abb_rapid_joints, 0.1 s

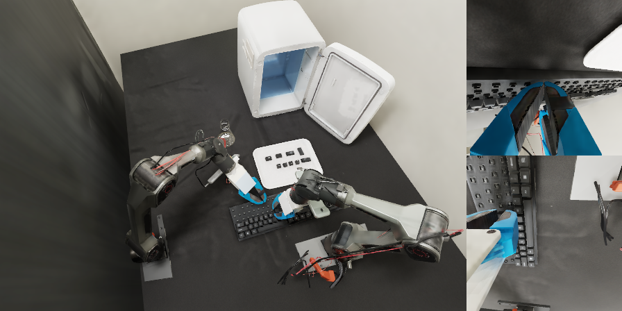R joints 38 69 -46 0 66 -92, 123 -128 54, 2 6 -100, -97 -26 -4, 14. L joints 35 114 -70 -51 61 93, 173 -76 31, -40 -56 -73, 64 -74 22, 0. Camera -135 26 955, 48 0 -88, -2 -100 -2
T_ROB_R: MoveAbsJ [37.9,68.8,-45.8,0.0,66.4,-92.2], vmax, fine, tool0;
T_ROB_R: g_MoveTo 13.5;
T_ROB_L: MoveAbsJ [35.2,113.7,-69.9,-51.2,61.5,92.5], vmax, fine, tool0;
T_ROB_L: g_MoveTo 0.0;

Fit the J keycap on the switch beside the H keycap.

T_ROB_R: MoveAbsJ [38.0,69.0,-45.2,-0.3,66.1,-92.0], vmax, fine, tool0;
T_ROB_R: g_MoveTo 8.3;
T_ROB_L: MoveAbsJ [34.4,115.6,-69.2,-50.3,59.2,92.5], vmax, fine, tool0;
